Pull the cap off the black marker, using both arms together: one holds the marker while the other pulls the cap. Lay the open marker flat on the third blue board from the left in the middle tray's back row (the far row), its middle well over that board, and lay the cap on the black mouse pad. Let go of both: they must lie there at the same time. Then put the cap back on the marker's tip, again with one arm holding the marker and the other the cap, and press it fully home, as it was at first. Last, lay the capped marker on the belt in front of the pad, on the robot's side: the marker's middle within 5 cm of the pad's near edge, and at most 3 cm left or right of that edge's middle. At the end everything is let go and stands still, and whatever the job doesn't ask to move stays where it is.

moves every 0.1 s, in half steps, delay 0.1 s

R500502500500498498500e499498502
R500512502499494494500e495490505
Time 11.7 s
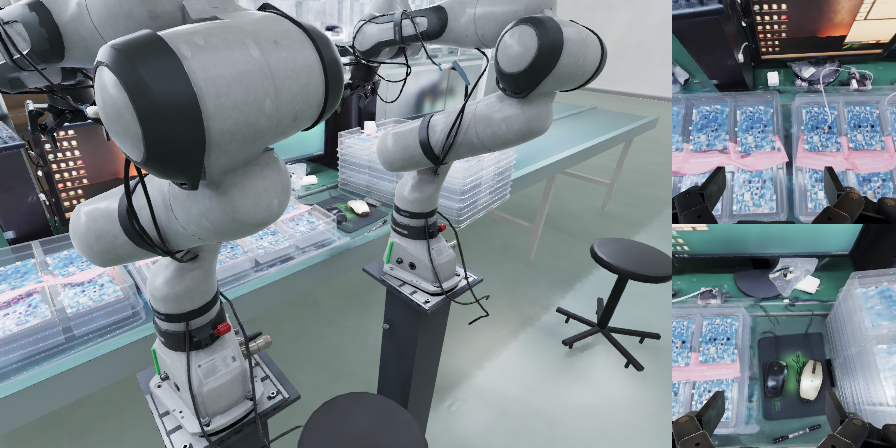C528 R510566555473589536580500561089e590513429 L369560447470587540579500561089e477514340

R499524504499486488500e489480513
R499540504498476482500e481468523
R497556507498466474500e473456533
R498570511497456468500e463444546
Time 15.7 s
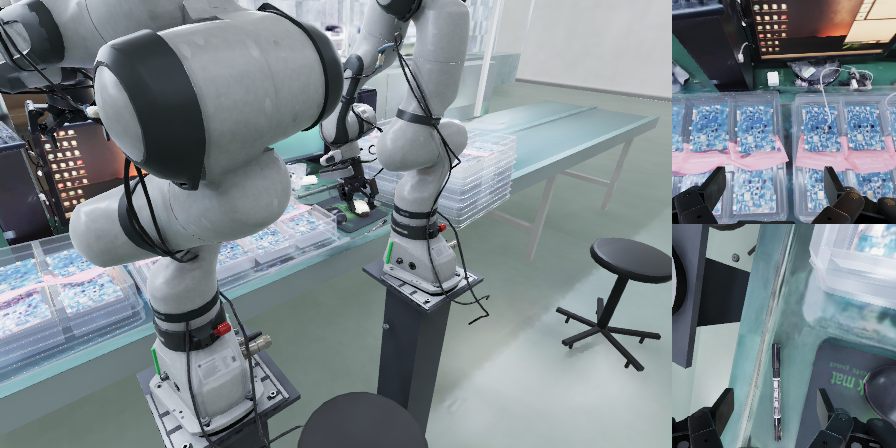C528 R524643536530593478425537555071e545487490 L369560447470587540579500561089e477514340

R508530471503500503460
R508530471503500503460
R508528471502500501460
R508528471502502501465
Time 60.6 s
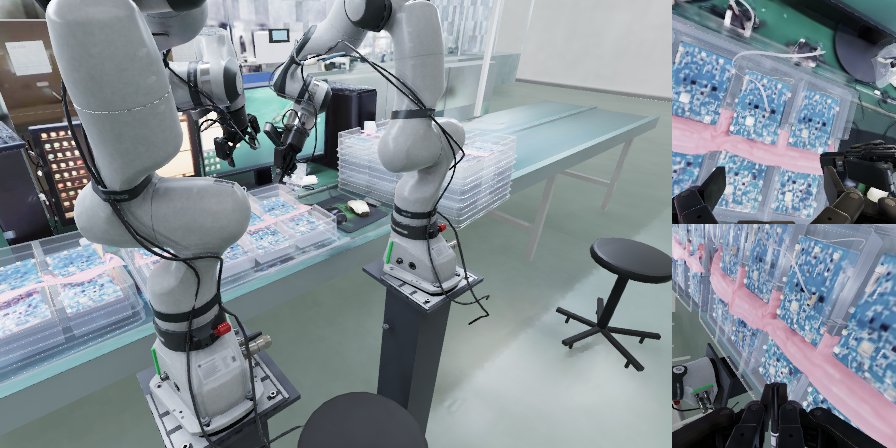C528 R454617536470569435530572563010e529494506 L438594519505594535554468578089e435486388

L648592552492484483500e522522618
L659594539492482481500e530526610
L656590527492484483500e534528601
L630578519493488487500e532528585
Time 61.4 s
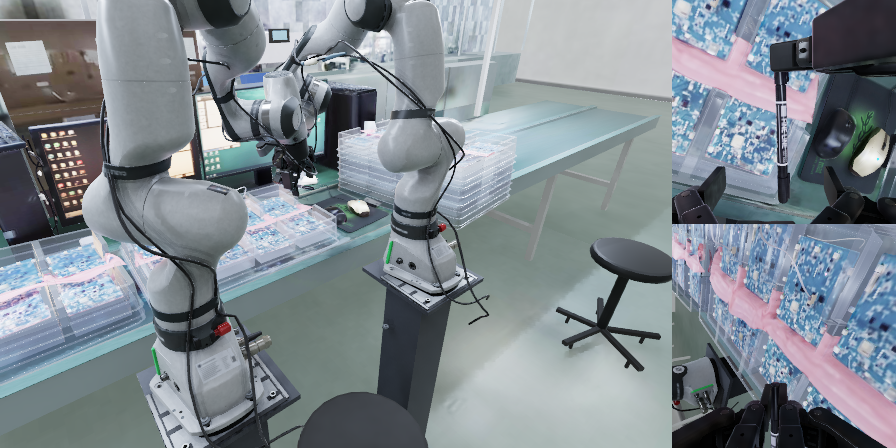C528 R454617536470569435530572563010e529494506 L476617525513595527542470585089e442491413

L494496512
L498498509
L499498506
L501500504
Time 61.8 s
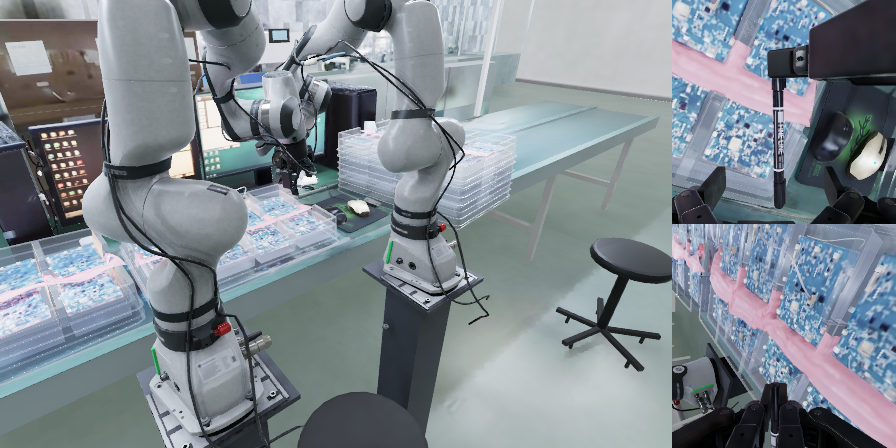C528 R454617536470569435530572563010e529494506 L475617526513595527541470586089e442491414

L501500504
hold
hold
hold
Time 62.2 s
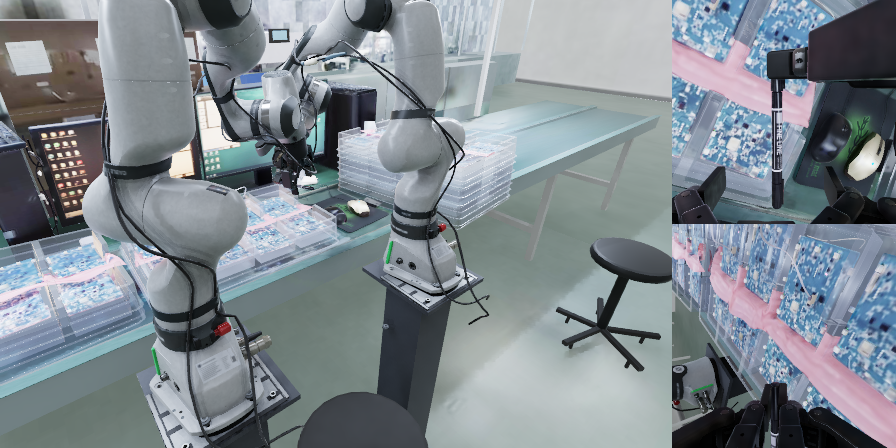C528 R454617536470569435530572563010e529494506 L475616527513595528540469586089e442491414

hold
hold
hold
L500498500500500500482
L500498502500500500482
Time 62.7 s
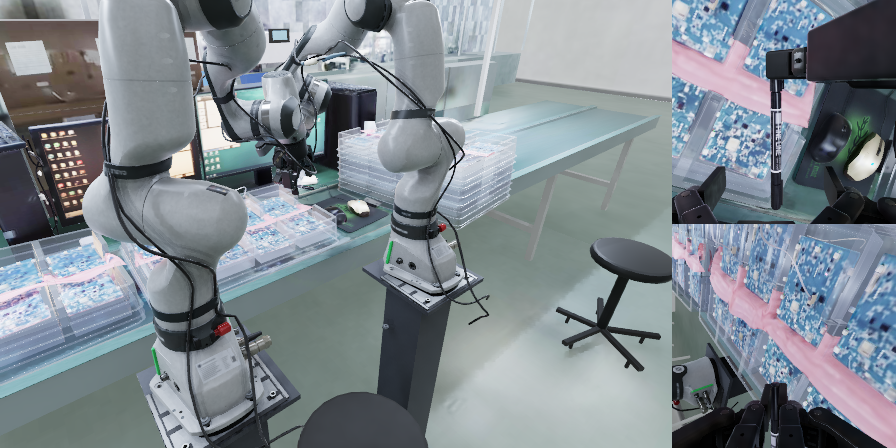C528 R454617536470569435530572563010e529494506 L475617527513595528540469586086e442491414

L500498500500500500460
L500498500500500500464
L500498500500500500472
L500498500500500500483
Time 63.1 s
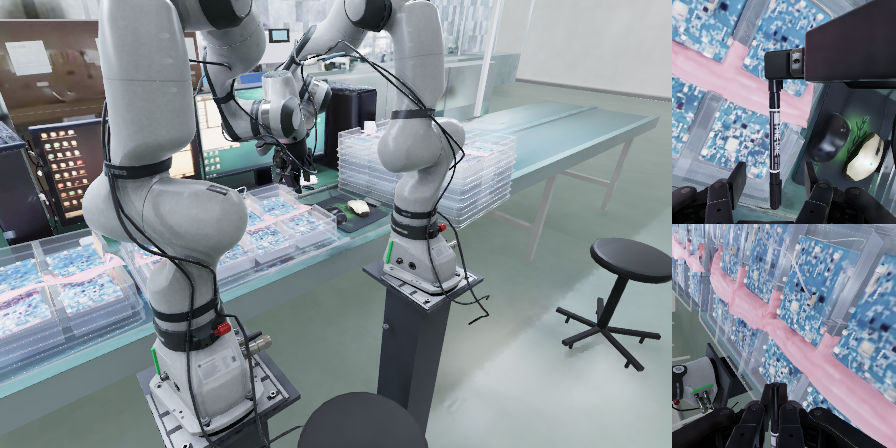C528 R454617536470569435530572563010e529494506 L475616527513595528540469586048e442491414

L500500498500500500492
hold
hold
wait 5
L500500498500500500482
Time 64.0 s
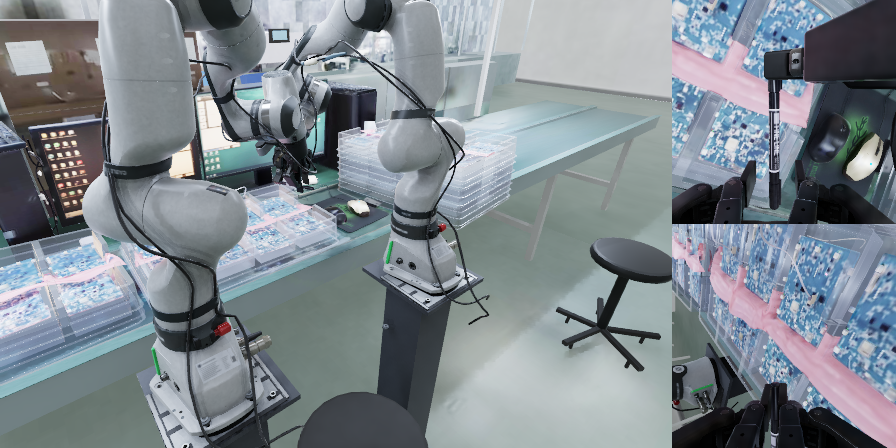C528 R454617536470569435530572563010e529494506 L475616527513595528540469586040e442491414

L500500498500500500482
L500500498500500500485
L500500498500500500495
hold
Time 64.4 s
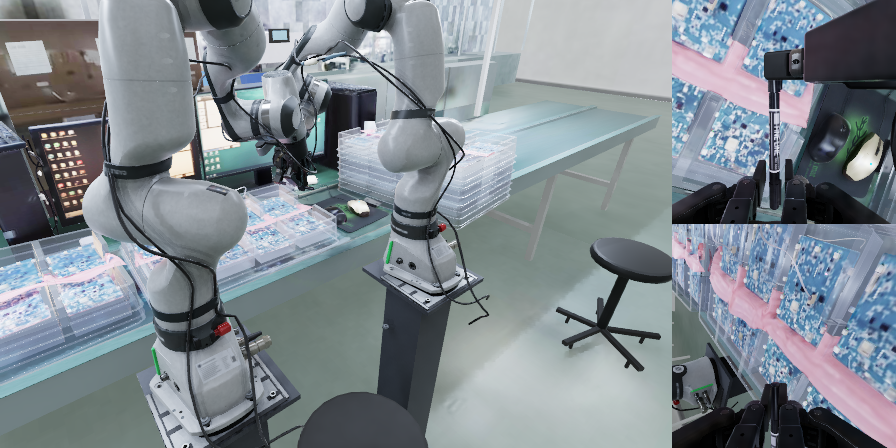C528 R454617536470570435530572563010e529494506 L475616527513595528540469586021e442491414

hold
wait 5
L500500498500500500478
L500500498500500500478
L500498500500500500482
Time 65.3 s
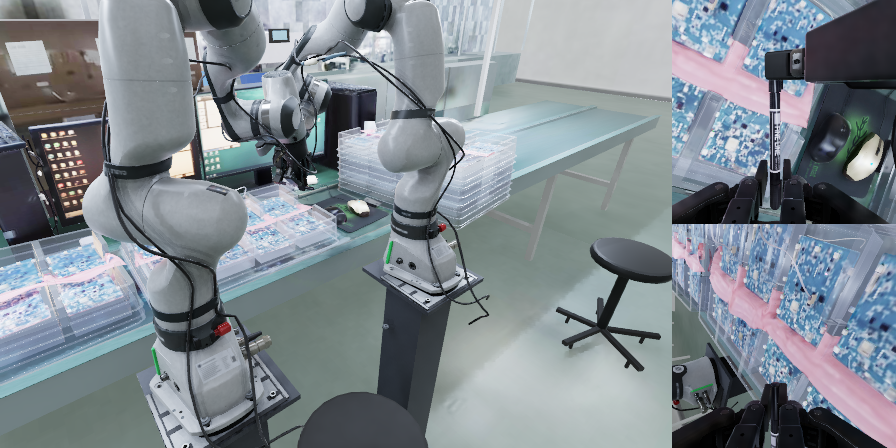C528 R454617536470570435530572563010e529494506 L475616527513595528540469586013e442491414

L500498500500500500491
L500498500500500500491
L500498500500500500491
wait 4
R496500501
R495500503
R491500504
R489500505
R485500508
R483500508
R481500508
R478500511
R476500512
R473500515
R471500515
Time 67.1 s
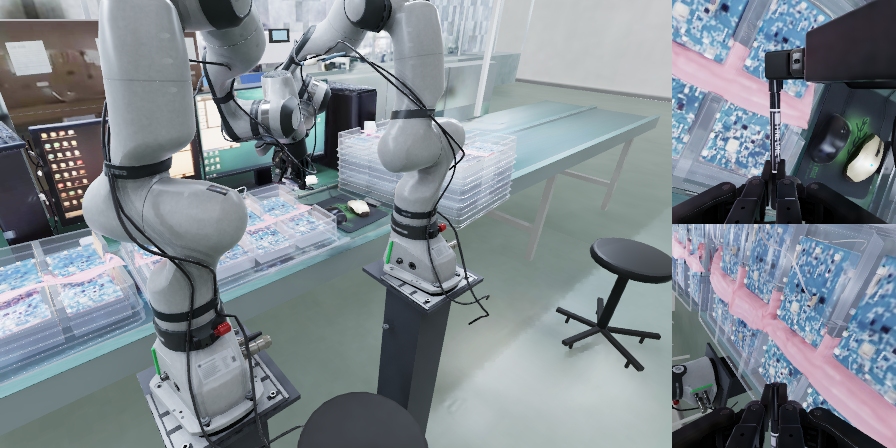C528 R453617536470570435529572563010e529494506 L475617527513595528540469586009e442491414

R467500518 L504498499
R465500518 L504498499
R463500519
R470500513
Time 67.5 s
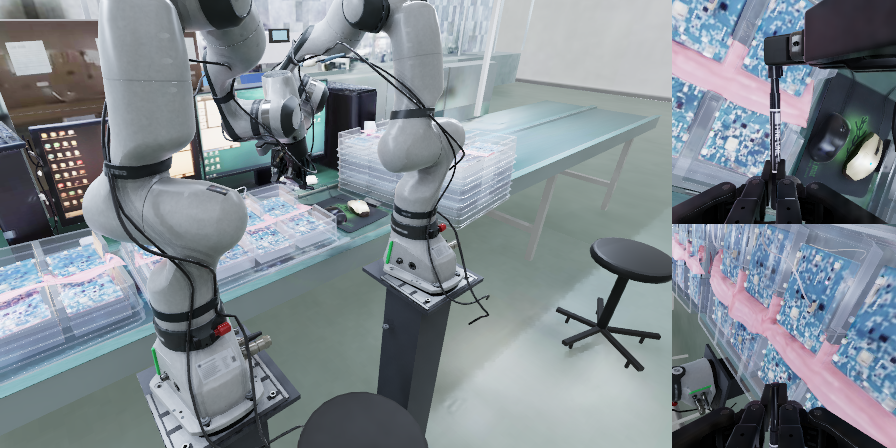C528 R451617538470570435528571564010e528495507 L476616527514595528540469586009e442491414

R476500510 L498502499
R481498507 L498504499
R482498504 L498504499
R484496504 L498504499
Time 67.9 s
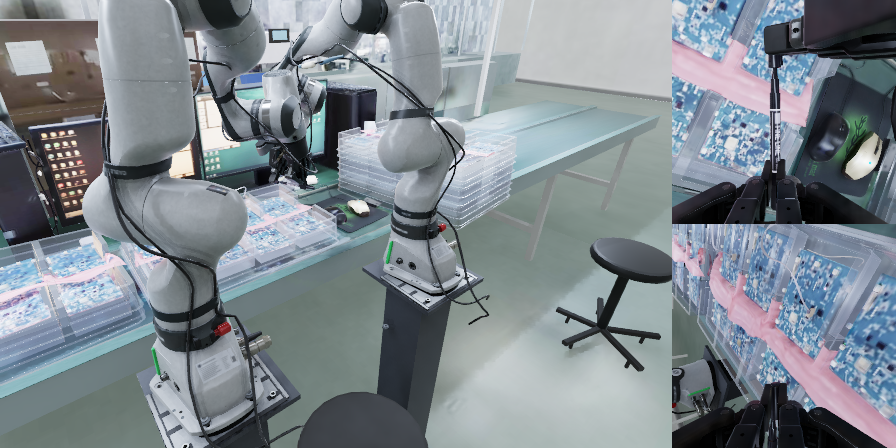C528 R450617539470570435528571564010e527495508 L476616527514595528540469586009e442491414

R484496504 L498504499
R486498501 L498504499
R490498500 L498504499
R493498497 L498502499
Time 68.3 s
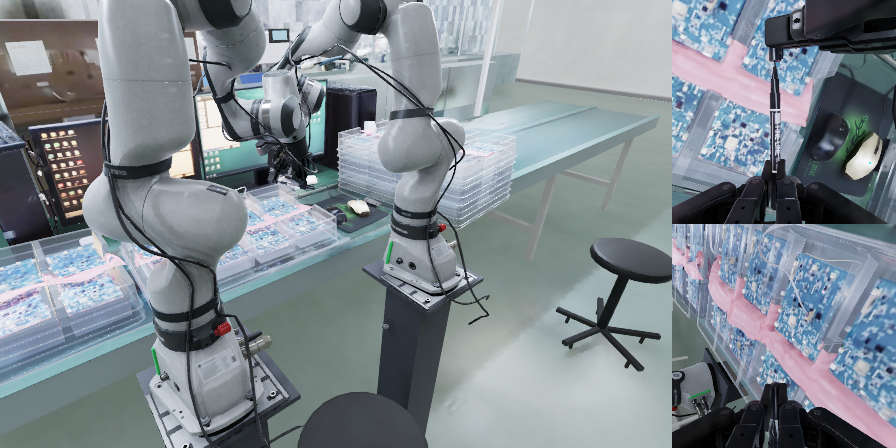C528 R448618539470570435530571564010e526496509 L476616527514595528540469586009e442491414

R498496499
R500496498
R501494498
R501494498
R501494498
R501494498
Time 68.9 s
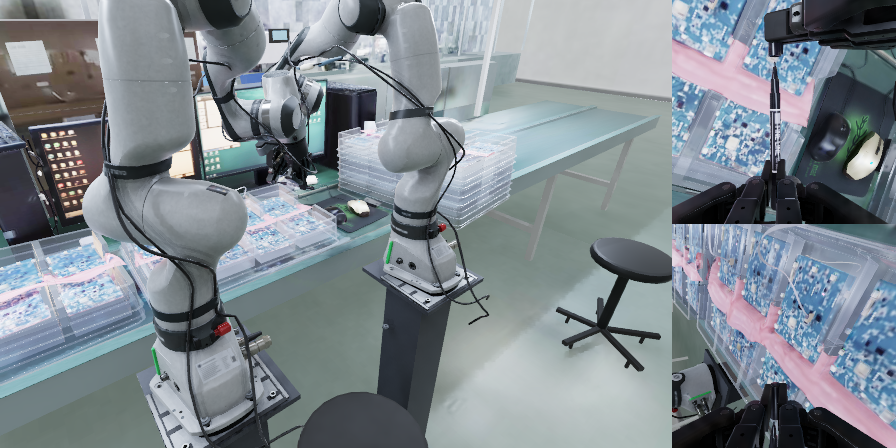C528 R447618539470570435530571563010e526496509 L475616527513595528540469586009e442491414

R501496498
R502496500
hold
hold
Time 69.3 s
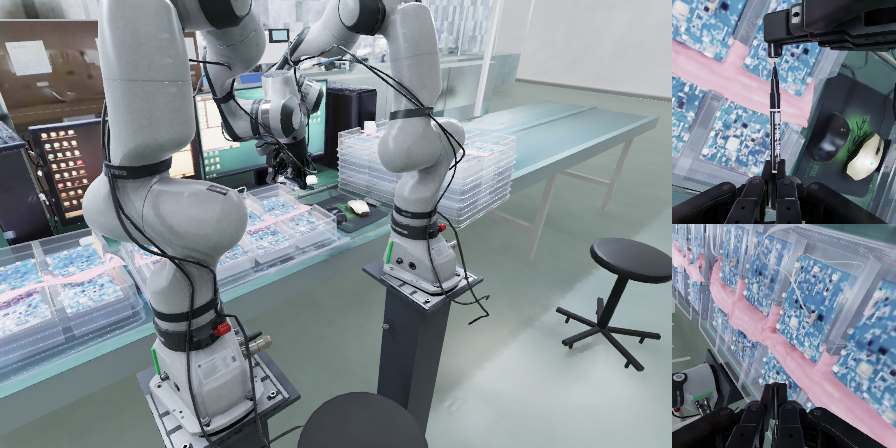C528 R447617539470569435530572563010e526496509 L475616527513595528540469586009e442491414

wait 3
R491498504
R479498509
R463500517
R448504523
R441510538501500498490 L484502502498498500491
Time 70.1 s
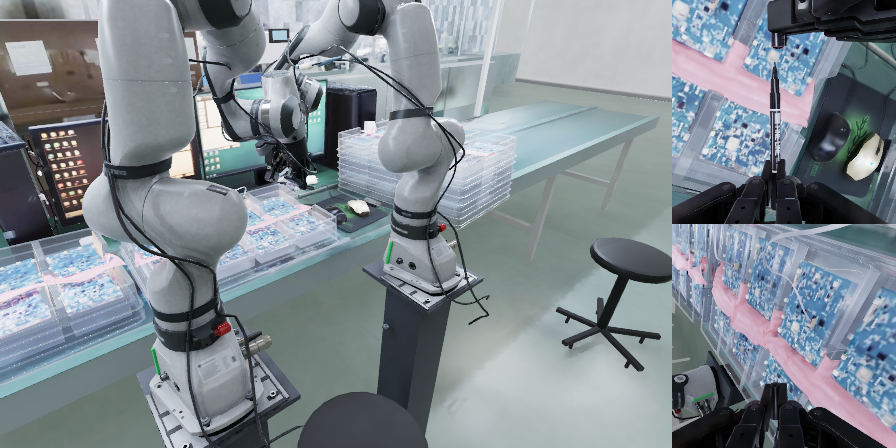C528 R445615541469570435529572563010e525497510 L475616527513595528540469586009e442491414

R438516551505502495490 L468506503494494501491
R479522558510502491490 L454506505492492502491
R519526563517504486490 L448506508490490502491
R557530569523504482490 L447504510491490504491
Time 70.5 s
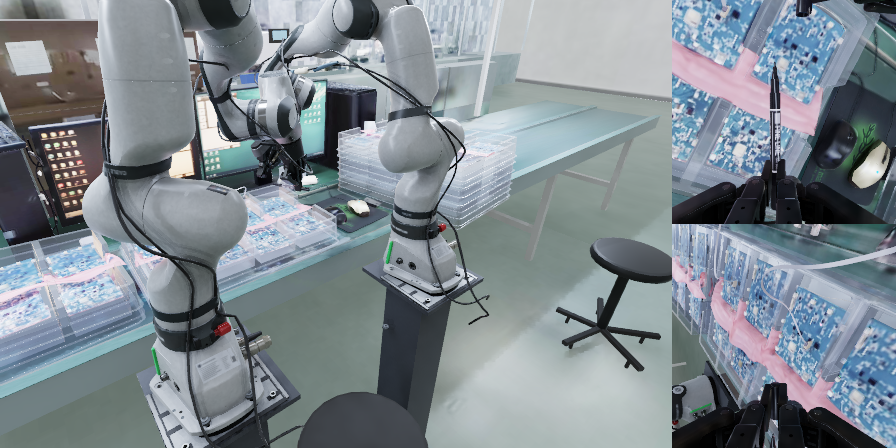C528 R439616547469572438531570565010e523499512 L470618526512596525537472589009e441491414

R554526555521502485490 L464502513495492503491
R564522553523502484490 L462504513495492503491
R572520551527502483490 L458506514493492504491
R585520554531504482490 L448508514491490504491
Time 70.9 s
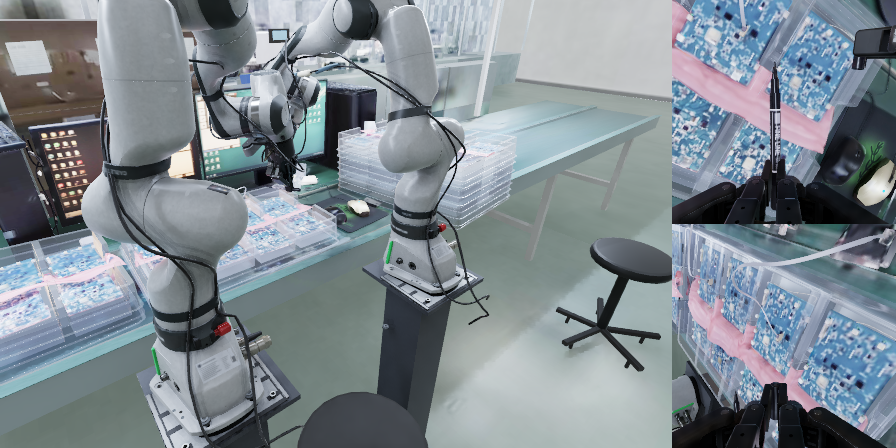C528 R447618556473578444535562570010e524499512 L463618526510597522533476591009e440491415

R568516537525504486490 L457508516493492504491
R574514536525504486490 L455510519493492504491
R579516541527504485490 L453512519491492506491
R590518549529504483490 L447514521491490506491
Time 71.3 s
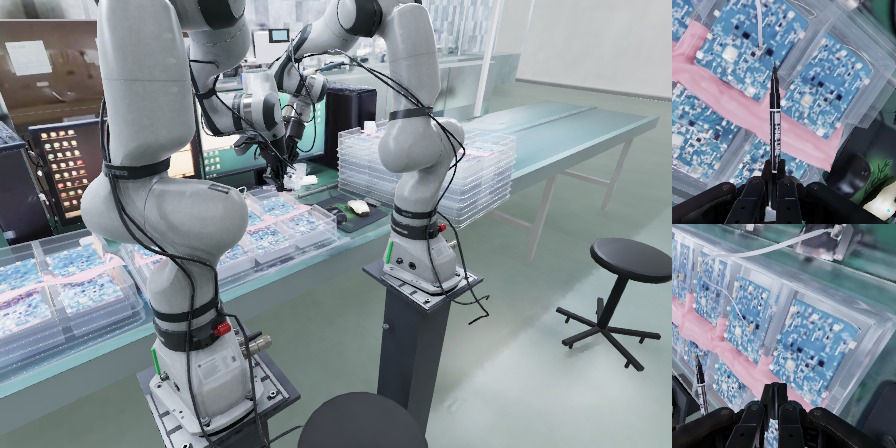C528 R456619563476585453540553575010e526497510 L456618526508598518528480594009e439491415

R572516536523502486490 L458512520493492506491
R575516538525502486490 L456514521493492504491
R580516543527502485490 L453516519491492504491
R590518549531504484490 L445518521489490505491
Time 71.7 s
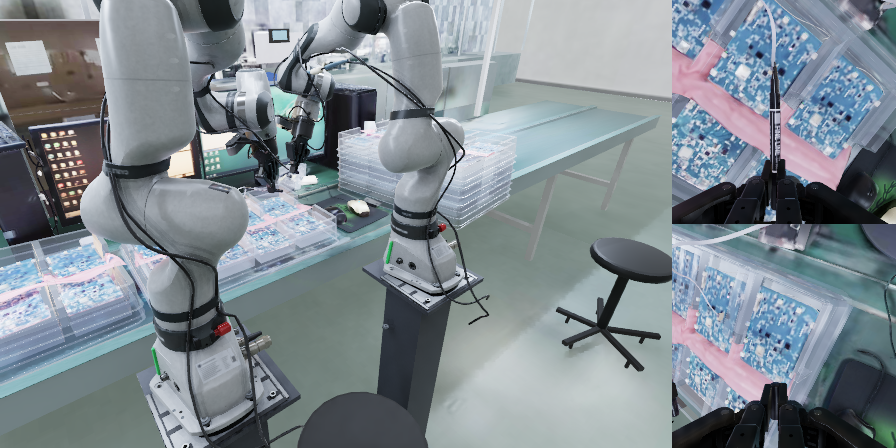C528 R466621569480590462544543579010e529495508 L449620526506599514523485596009e438492417

R570514537524502488490 L458514522493492506491
R572520536525502486490 L458522522493492506491
R573526540527502485490 L459530520491492506491
R581536549531502482490 L453538519489490505491
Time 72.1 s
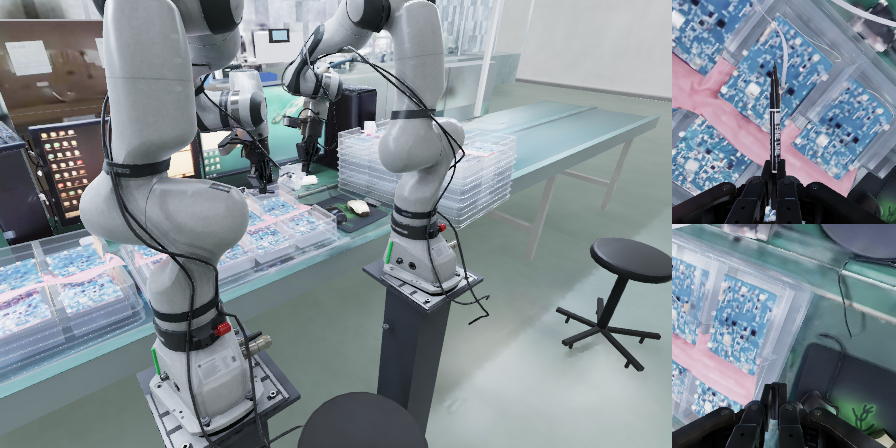C528 R474623575484594470547534581010e532494507 L443621527504599511519489597009e437493419

R564528534524502488490 L464532521493494504491
R559540531524500488490 L468540522493494504491
R555554532526500488490 L474548520493494504491
R560568537527500485490 L474556519493494504491
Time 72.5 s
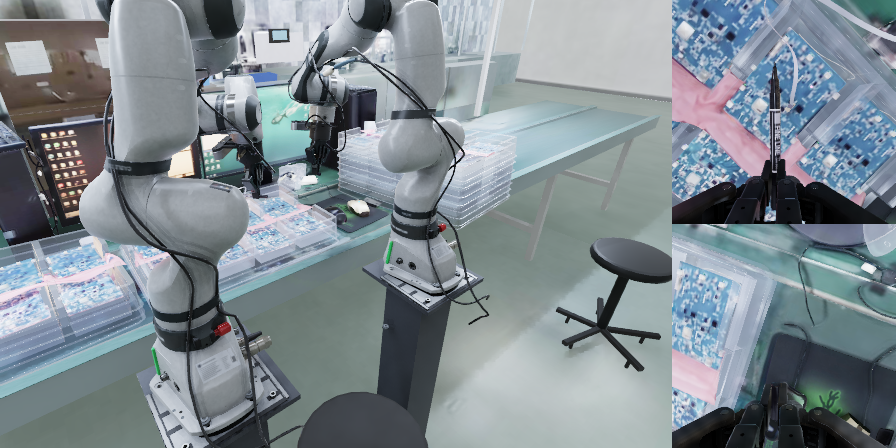C528 R483627581488597480550523583010e532493507 L438625527503600507515493599009e437495423

R551584533525498486490 L478562520493494504491
R540592530523498486490 L480562521493496504491
R528590524520498487490 L487556522495496503491
R521582520516496488490 L489548523
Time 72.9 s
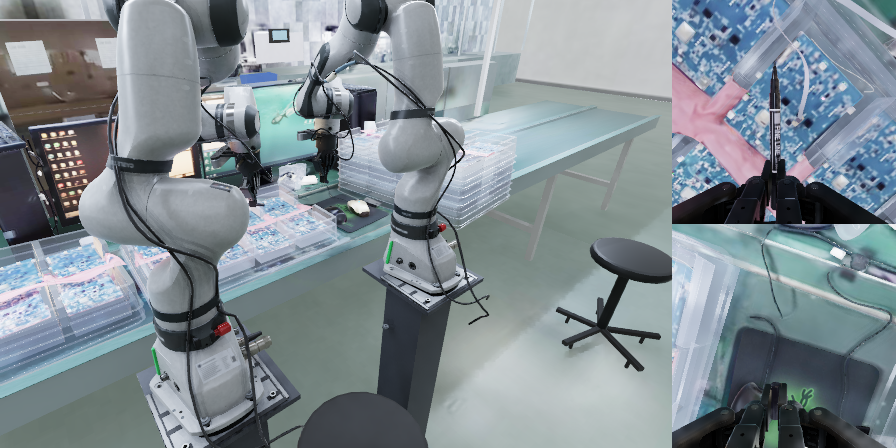C528 R490639585494599490552511585010e530495510 L435634527501600502511498599009e437498429

R512558516512496491490 L493534522
R505546513513496493490 L493528522
R503538514513496495490 L493524522500498502491
R503534512513496495490 L493524522
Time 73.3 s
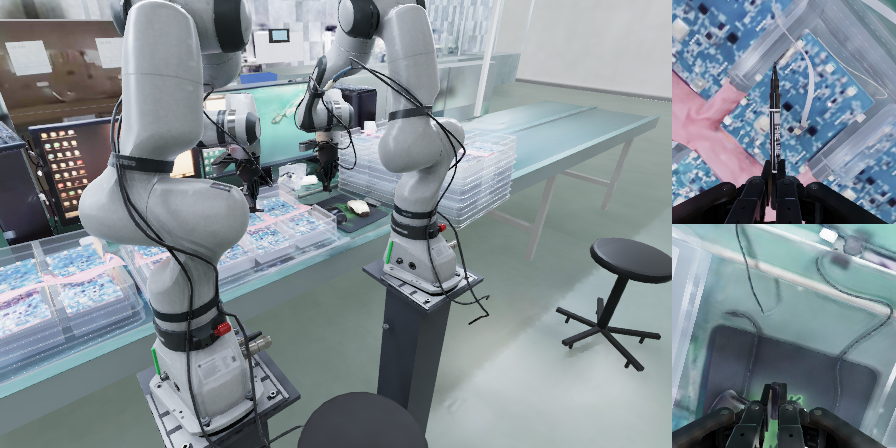C528 R492646587496600493553508585010e527498513 L434637527501600500510500599009e437500432

R504534509511496493490 L495524522
R504532507509496494490 L495524522
R504530507509496494490 L495522522
R504530507509496496490 L495522522
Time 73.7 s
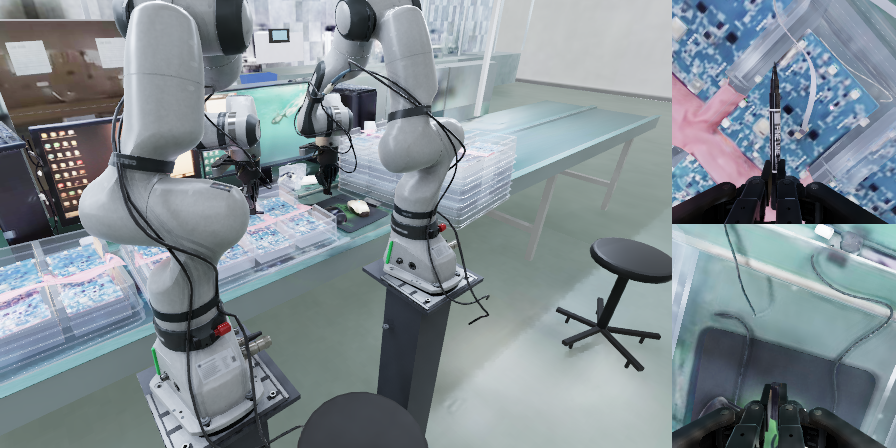C528 R492649588498600495553505585010e525500515 L434639527501600499509501600009e437501433

R502530510509496496490 L495522522
R502524508509496496490 L495518522
R501520506509496496490 L497516521
R499514504507494496490 L497512521
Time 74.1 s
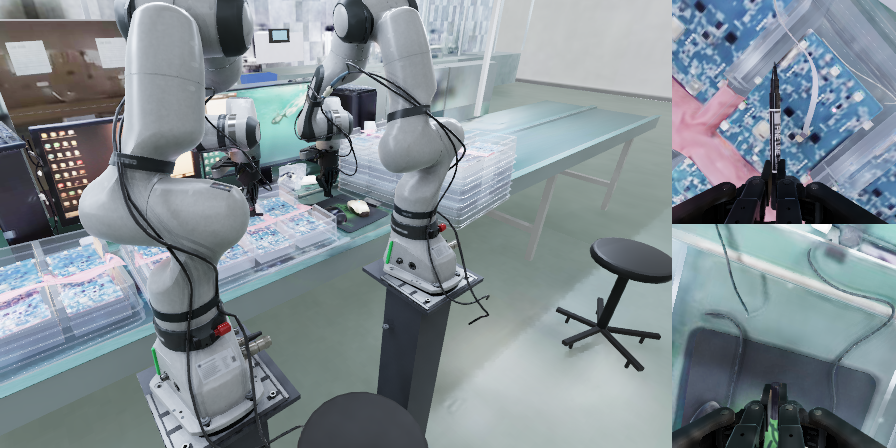C528 R493652588499600496553504585010e524501516 L433641527501600499509501600009e437502434

R499510504507494496490 L497512523
R499508504507496496490 L497510523
R499508504508496498490 L497512521
R500508500506496499490 L498512517
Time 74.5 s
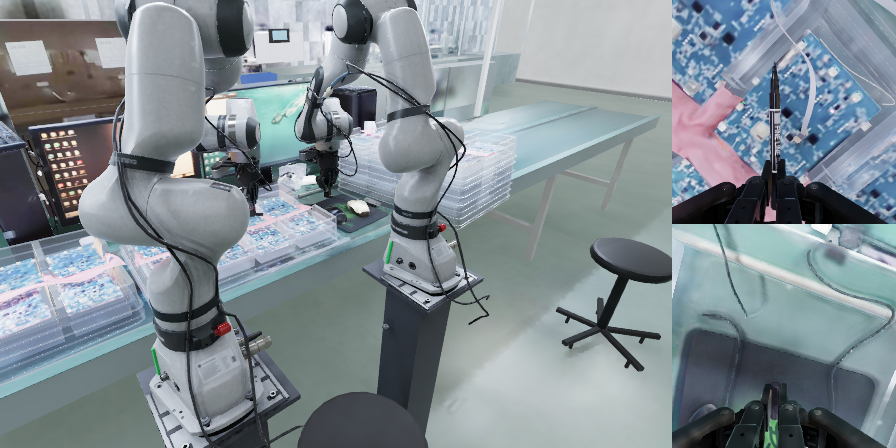C528 R493653589499600498552502585010e523501516 L433641528501600499509501600009e437502435

R501506498 L499510513
R501504498 L502504508
L503500503
hold
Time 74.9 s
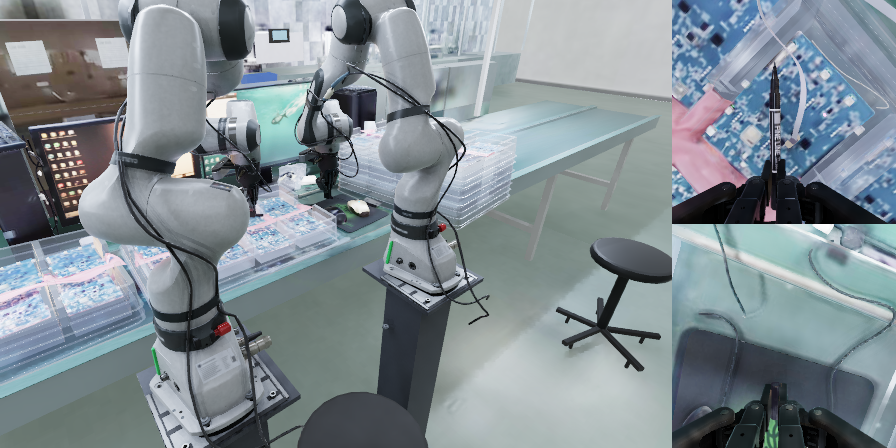C528 R493654589500600500551500586010e523501517 L433643530500600501509499600009e437503436

L501496498
L501498496
L501498496
L499498496
L499498496
L499498496
L499498496
L499498496
L499498496
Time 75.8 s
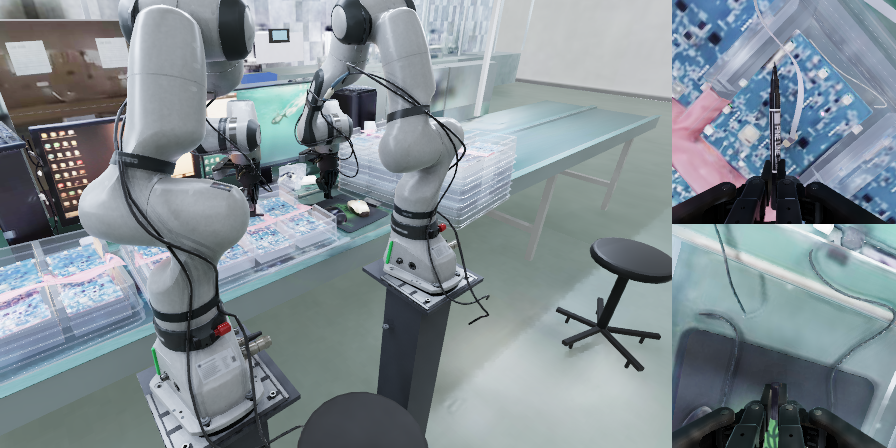C528 R493654589500600500551500586010e523502517 L433643530500600501509499600009e437504436

L499498496
R500510500 L496504493499500502491
R500520500 L496510491499500506491
R500524500 L496514491
R502526501 L496518493
R502524501 L499518494
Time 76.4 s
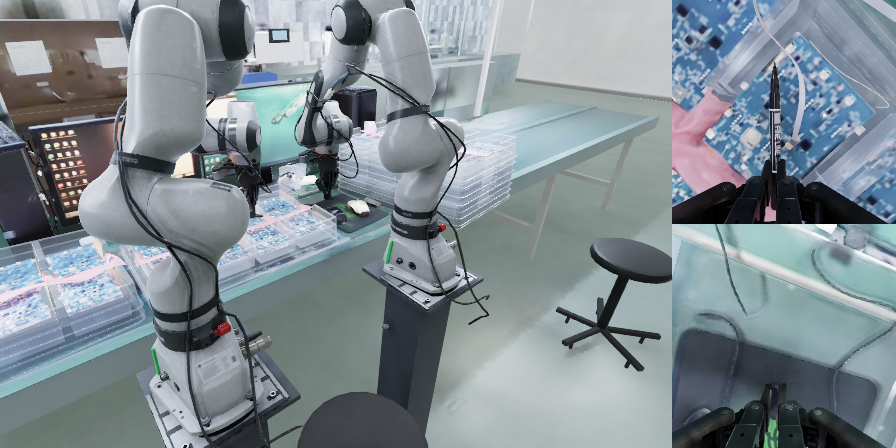C528 R493655588500600500551500586010e523502517 L432643529499600500511500599009e437504436

R500520502 L500518498
R499518504 L500518500
R497516505 L500518500
R497512505498502500522 L500516502500494502515
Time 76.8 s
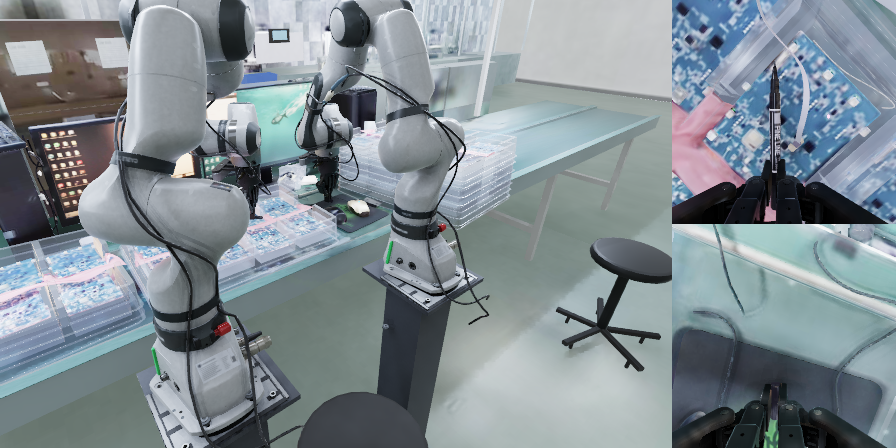C528 R493657588500600500551500586010e522503518 L432644529499600500511500599009e437504437

R497510505498502500522 L500514502500494502515
R497508505499502502522 L500512502500494502515
R497508507499502502512 L500510502500494502506
R496508507 L500510502
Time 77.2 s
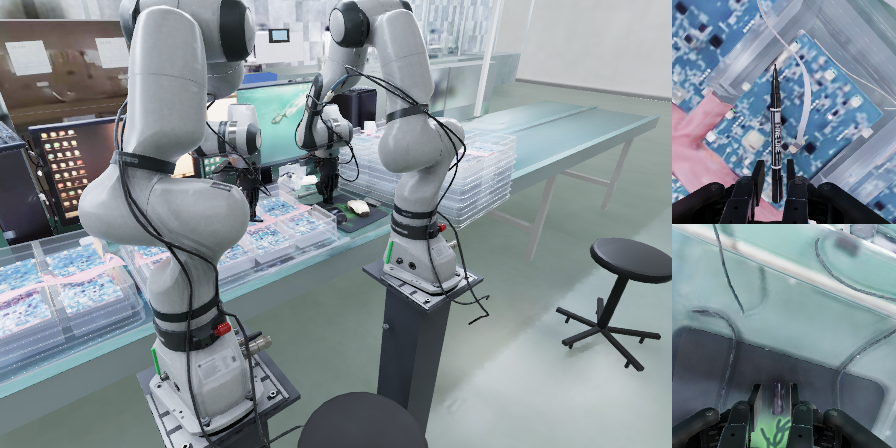C528 R493658588501600500551500586032e522503519 L432645529499600500511500599024e437504437

R496506507 L500510502
R495506505 L500508502
R497504503 L500504502
hold
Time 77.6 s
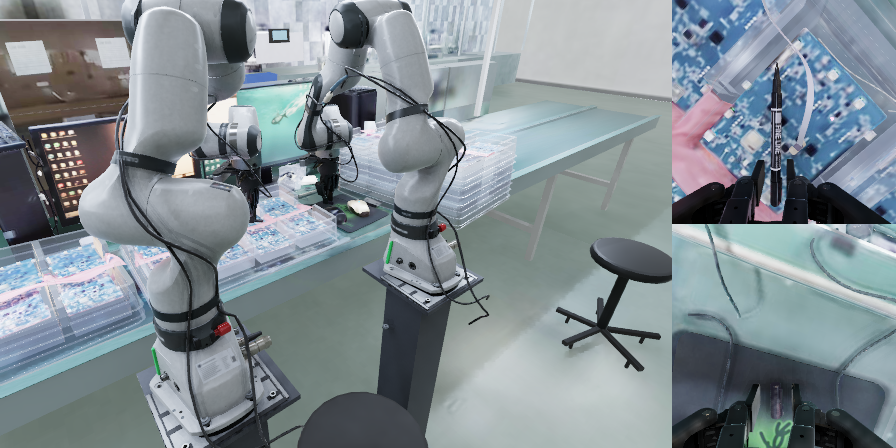C528 R493659588500600500552500585032e521504519 L432646529498600500509500600024e437505438

hold
L499496502
hold
R500490500500498500514 L499490502
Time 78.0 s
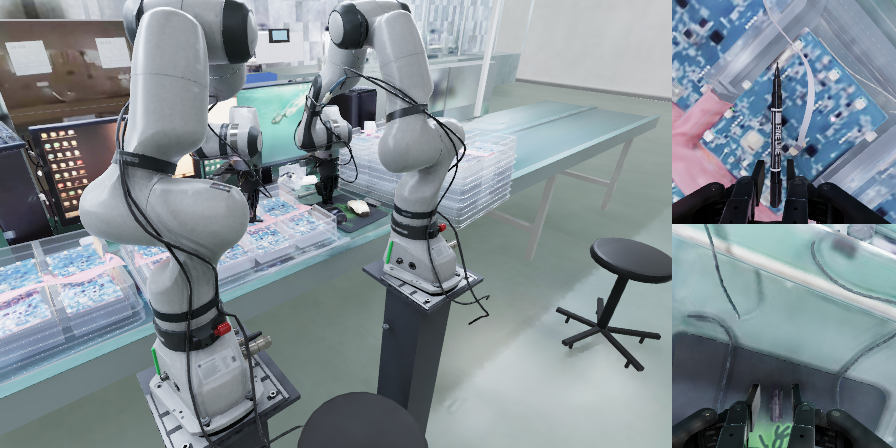C528 R493659589500600499552501586032e521504520 L432647529498600500509500600024e438505438

R500484500500498500514 L500484502
R500476498500500500526 L500474502500502500512
R501468496500500498516 L502468500500502500512
R503470493500500498514 L501470496500502500509
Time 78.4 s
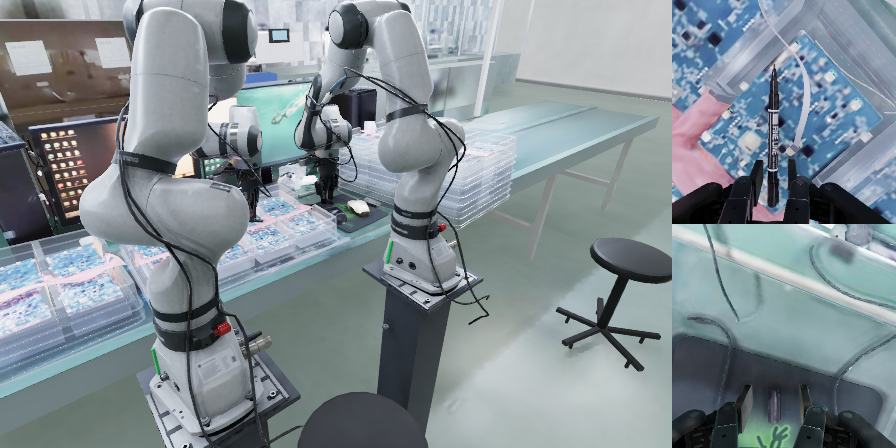C528 R492658590499600500551500586050e521504520 L432646530498600501509499600031e438505438

R504472491500500498506 L500474492
R507478488 L499482488
R509482486 L501486485
R511484485 L501488485
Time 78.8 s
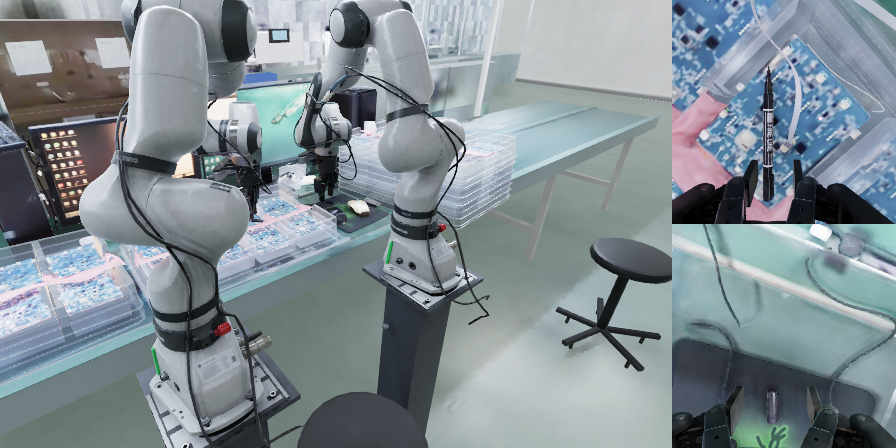C528 R491656591498600501551500586060e522503519 L432644531498600502509498600036e438504437

R511486485 L501488485
R511486485 L501490485
R509488488 L501490487
R506492490 L500494490
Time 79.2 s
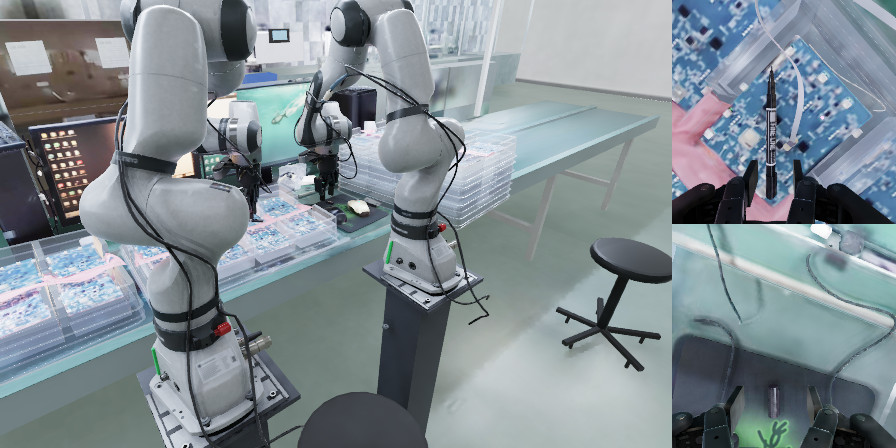C528 R492655590499600500551500586060e522503518 L432642530497600501509499600036e438503436

R503498493 L500498492
L501502496
hold
hold
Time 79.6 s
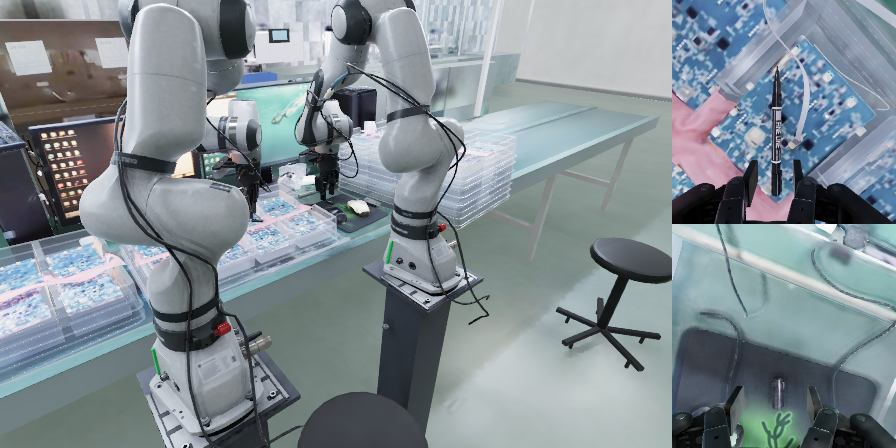C528 R493654588500600500551500586060e523502517 L432642529498600501509500600036e437503435

R501502504
R499502504
R499502504
R499502504
R499502504
R499502504
R499502504
R500510502 L500508502500500498500
R502518501 L500514502499502496500
R504524501 L500518502
R504526501 L502520501499502494500
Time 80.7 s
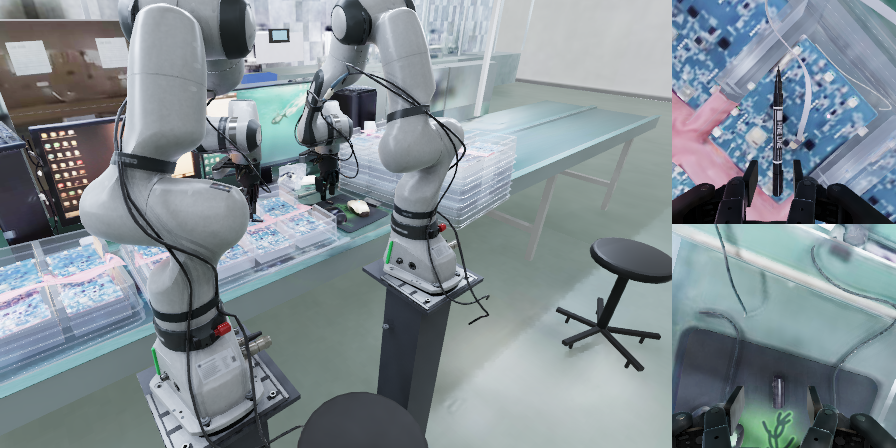C528 R493655588500600499551500586060e522502517 L432642528498600500510500600036e437503435

R503526503500500502493 L503524503501502494500
R499524506502500501493 L501524504501502494500
R498520509503500503487 L501522506501500494494
R496516509503500503493 L502520508501500494494
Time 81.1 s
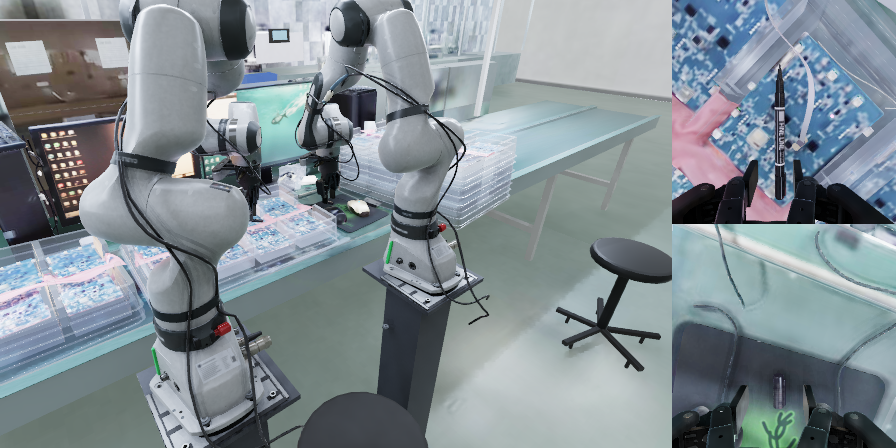C528 R494657587501600499551500586052e522503518 L432644528498600499511501599034e437503436

R494512510503500503488 L504516509503500495493
R494510510503500503494 L504514509
R494510510503500503488 L504514509503500495495
R494510510503500503493 L502514508
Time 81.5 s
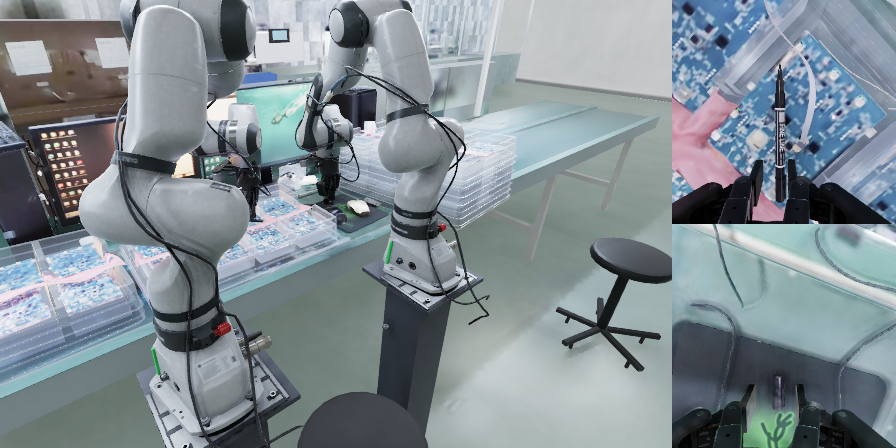C528 R494658587502600499551500586039e521503518 L432644528498600499511501599026e437504436

R494512508501500504488 L502514508
R495512503501500504493 L502514508
R495508503500500502495 L502514508
R495506503 L502512508
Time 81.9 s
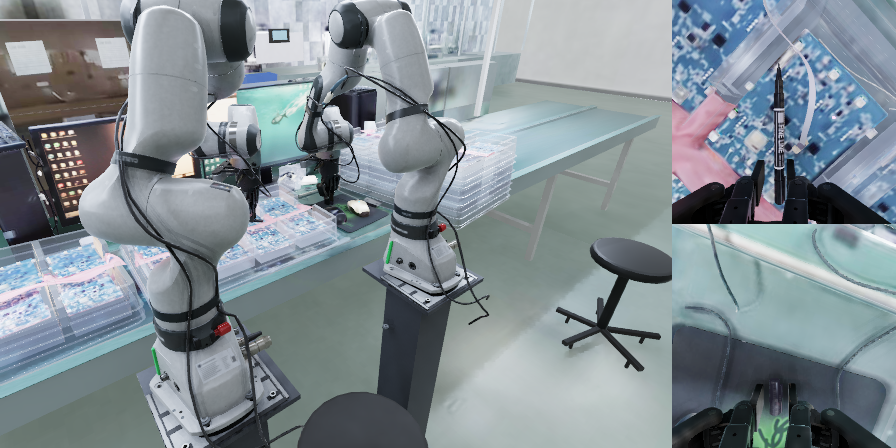C528 R494659588501600500551499586026e521504519 L432645528499600500511500599024e437504437

R494504501 L501510506
R494502501 L501508506
R494502501499500502474 L501506506500500498476
R494502501499500502474 L501504506500500498476
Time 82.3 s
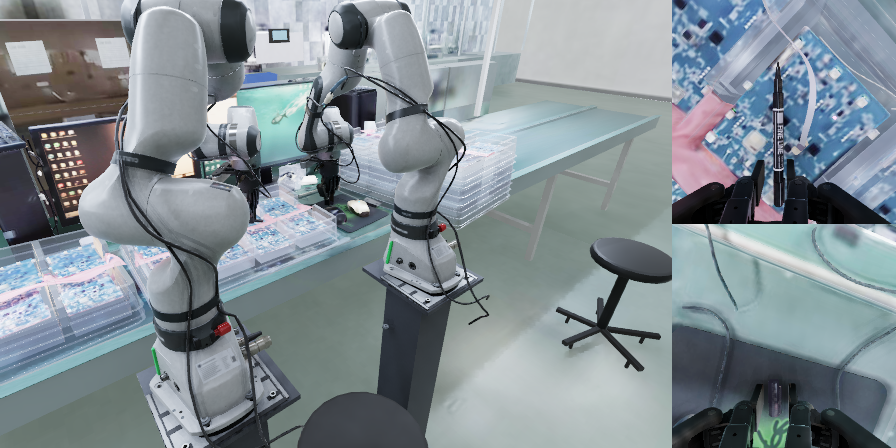C528 R494660588501600500551499586025e521504520 L432646528499600500511500599022e437505437

R494502501499498502476 L501504506501500498479
R500502502499498502487 L499504506501500498489
R500502502500498500491 L499502506500500498492
R500502502500498500491 L499502506500500500492
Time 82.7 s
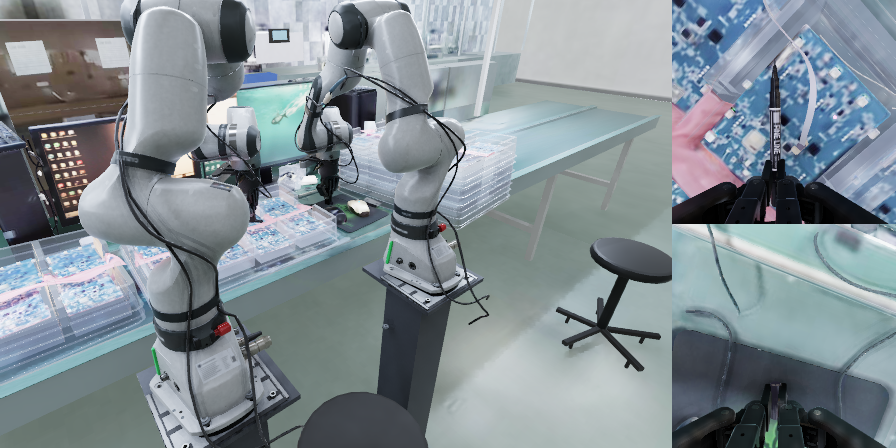C528 R493660588500600500551500586010e521504520 L433647528500600500511500599008e437505438

R500502502500500500491 L499502506500500500492
L499502506
L499502504
L499502504
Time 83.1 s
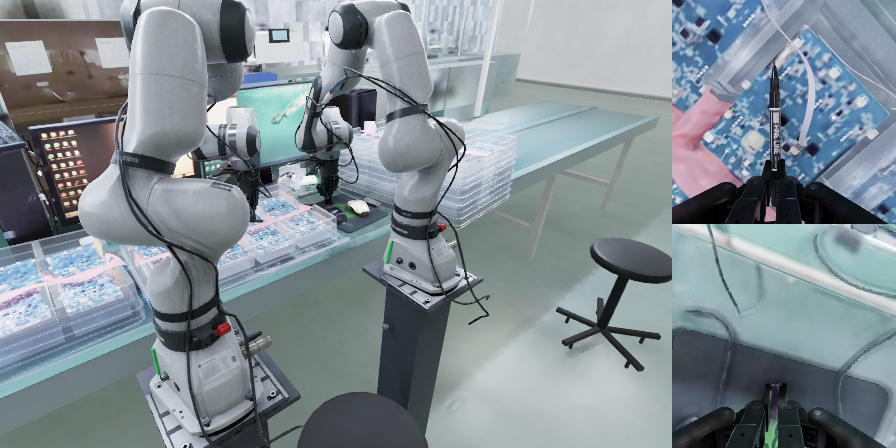C528 R493660588500600500551500586010e521504520 L433647528500600500511500599008e437505438

L500502502
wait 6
R499472496495500503491 L499488502
R496442493491500504491 L496476501
R496440491491500504491 L496474501
R489396480485498508491 L497446495502502500492
R486360468480498511491 L497418488502504500492
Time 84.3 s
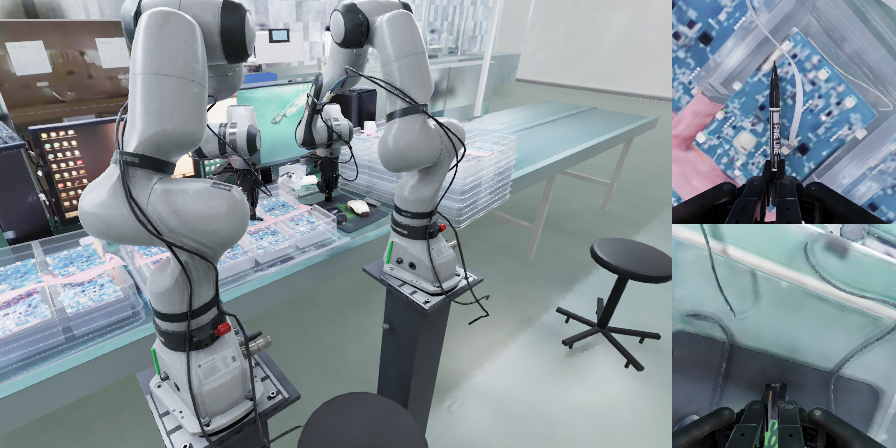C528 R493656590499600497552503586010e524502518 L432645531500600502511498599008e437504437

R474332451473498517491 L508386480504508499492
R479360456478498513491 L506396474502506500492
R475360444477498516491 L512382464504510499492
R465390430477498514491 L532402453506512499492
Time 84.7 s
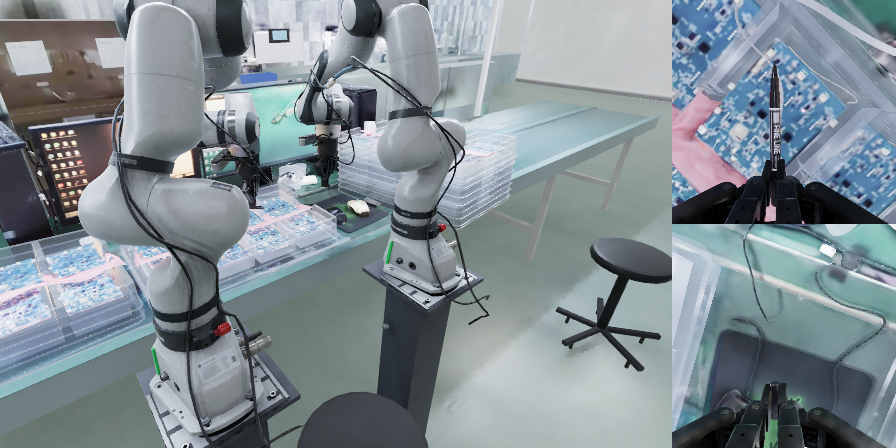C528 R490639588493599488551514585010e529497513 L433635534501600505513495599008e436501433

R452408417472496513491 L550420443506514499492
R445420412472496513491 L565436435508514498492
R459440430479496509491 L553454438504512499492
R457452430479496509491 L556464440506512499492
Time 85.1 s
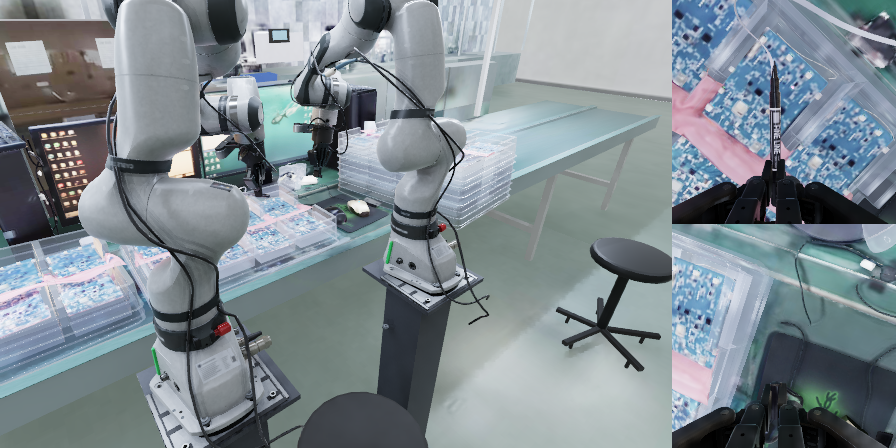C528 R481628579486596476548528583010e533494508 L441625532504600509519490598008e437496426

R453462423479496509491 L559472443510512498492
R445464414476494510491 L567476443512512497492
R456468428481494507491 L555478446510510498492
R454468427481494507491 L559476445510510498492
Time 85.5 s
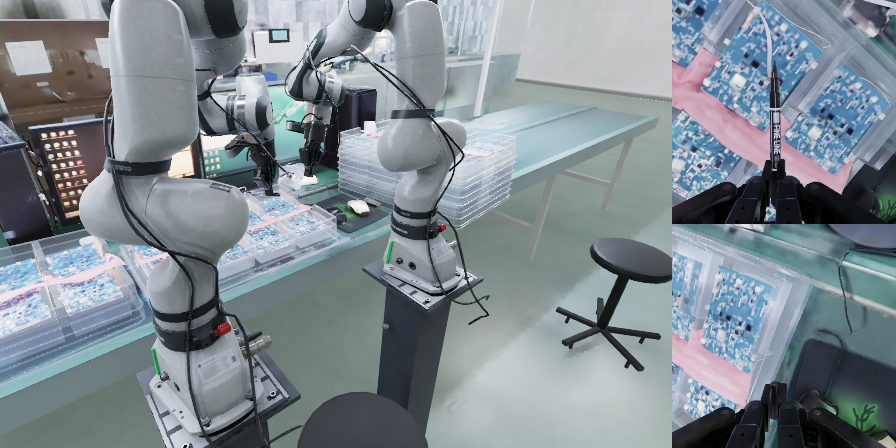C528 R474626571482593468545537581010e532493507 L449623530505599513524486596008e438494422

R449470424479496509491 L561474447510510498492
R441470415478494509491 L569472445512512497492
R453474431481496507491 L556474448510508498492
R451476429481494505491 L557474446509508496492
